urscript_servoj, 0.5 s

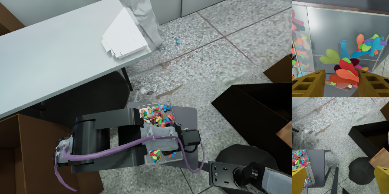R joints -12 77 98 -83 -5 -11, 278 -355 316, 49 -2 -87, 0 -100 2, 93. L joints -76 133 73 -32 0 -9, 91 -44 -104, 0 4 -100, -92 -39 -1, 40. Camera 51 0 561, 37 11 -92, 13 -99 -7
servoj([-0.2106, 1.3429, 1.7180, -1.4431, -0.0861, -0.1911]) # right
rq_move(0) # right
servoj([-1.3239, 2.3215, 1.2765, -0.5646, -0.0019, -0.1517]) # left
rq_move(146) # left

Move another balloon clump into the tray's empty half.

servoj([-1.3345, 2.3764, 1.2815, -0.4888, -0.0079, -0.1450]) # left
rq_move(163) # left
